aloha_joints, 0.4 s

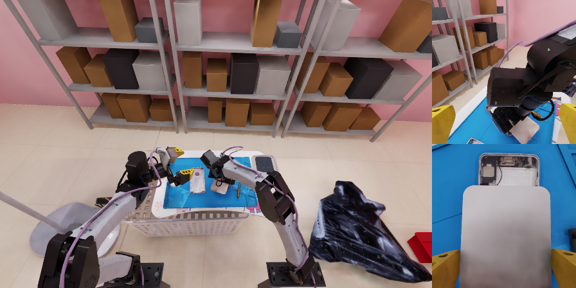R joints 41 130 102 -49 24 56, 413 -43 58, 44 -17 -88, -31 -95 2, 78. L joints -11 74 44 20 50 8, 337 118 285, 48 -87 -10, -88 -48 -1, 93. Camera -103 13 897, 66 -2 -75, -1 -100 2
[-0.190, 1.290, 0.774, 0.351, 0.872, 0.135, 0.99, 0.715, 2.262, 1.788, -0.852, 0.427, 0.970, 0.83]

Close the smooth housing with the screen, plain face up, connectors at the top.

[-0.190, 1.290, 0.774, 0.351, 0.872, 0.135, 1.00, 0.685, 2.284, 1.786, -0.802, 0.431, 0.944, 0.78]
